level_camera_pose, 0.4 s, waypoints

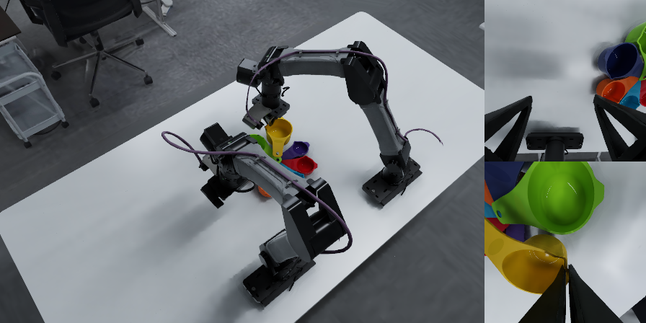R 99 983 792, 4 100 -4, -71 6 70, 3. L -29 938 518, -9 99 14, 73 -3 69, 89. Camera 1059, 1 84 55, 100 -1 0
R525746448504600496429506570003 L493735379491599514573497569089

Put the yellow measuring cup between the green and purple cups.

R525748448505600496430506571000
